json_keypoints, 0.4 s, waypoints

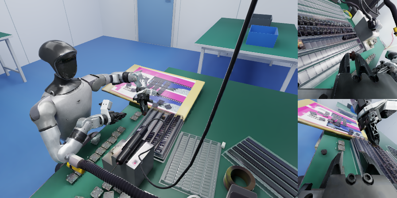R 161 152 115, 24 92 -31, 92 -12 36, 38. L 266 207 129, 50 -71 -49, -44 -70 57, 12. Camera 641 -440 729, -39 72 -57, 88 47 0
{"right": {"points": [132.3, 42.2, 152.2, 134.7, 156.0, 104.4, 188.3, 148.9, 125.5]}, "left": {"points": [205.7, 292.4, 187.6, 258.7, 195.4, 138.0, 272.7, 217.7, 119.9]}}

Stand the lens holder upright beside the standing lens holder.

{"right": {"points": [139.2, 30.0, 151.3, 152.8, 146.8, 113.7, 203.8, 134.5, 138.5]}, "left": {"points": [196.2, 296.3, 181.9, 247.8, 194.4, 143.9, 258.1, 206.2, 131.5]}}
